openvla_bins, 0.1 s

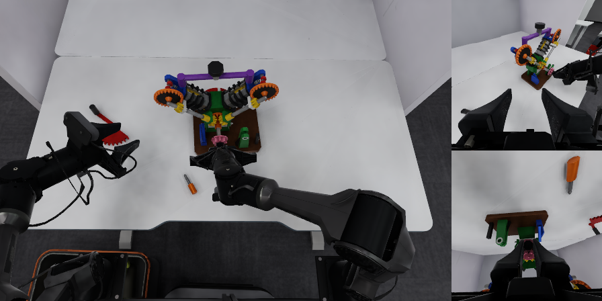R -14 1 794, -11 -30 95, -99 5 -10, 17. L -229 -33 673, 58 -40 70, 74 63 -25, 57. Camera 849, 2 -39 -92

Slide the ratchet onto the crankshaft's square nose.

128 128 128 129 128 128 0 128 128 128 128 128 128 148
